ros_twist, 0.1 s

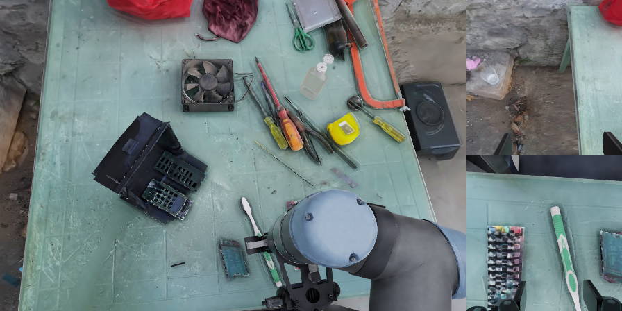R 257 -134 60, 3 0 -100, -5 100 0, 59. L 371 476 421, 48 -2 -88, -1 -100 2, 87. Camera 218 -12 692, 33 -9 -94, -11 -99 5

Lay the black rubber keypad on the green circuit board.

right_twist: {linear: {x: 0.019, y: -0.065, z: -0.040}, angular: {x: -0.01, y: 0.04, z: -0.08}}
right_gripper: {position: 0.059}
left_twist: {linear: {x: 0.000, y: 0.000, z: 0.000}, angular: {x: 0.00, y: 0.00, z: 0.00}}
left_gripper: {position: 0.087}
